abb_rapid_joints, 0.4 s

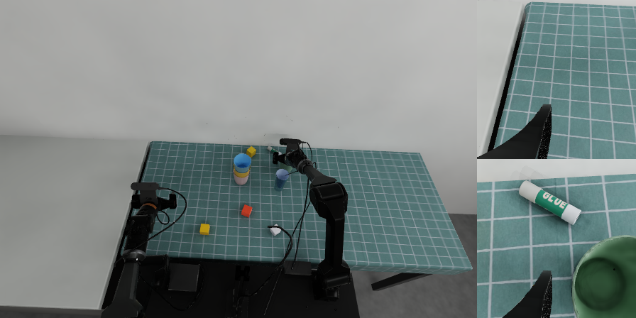R joints 15 125 -89 -20 27 33, 529 -193 82, 55 -3 -84, -4 -100 1, 99. L joints 7 38 -28 -1 32 1, 231 325 218, 76 6 -65, 8 -100 0, 99. Camera -184 27 1086, 57 1 -82, 6 -100 3
T_ROB_R: MoveAbsJ [15.4,124.7,-89.1,-20.4,26.8,32.6], vmax, fine, tool0;
T_ROB_R: g_MoveTo 98.9;
T_ROB_L: MoveAbsJ [6.8,38.4,-27.5,-1.1,31.6,1.2], vmax, fine, tool0;
T_ROB_L: g_MoveTo 99.1;

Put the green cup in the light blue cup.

T_ROB_R: MoveAbsJ [15.4,124.7,-89.1,-20.6,26.7,32.7], vmax, fine, tool0;
T_ROB_R: g_MoveTo 65.0;
T_ROB_L: g_MoveTo 99.8;
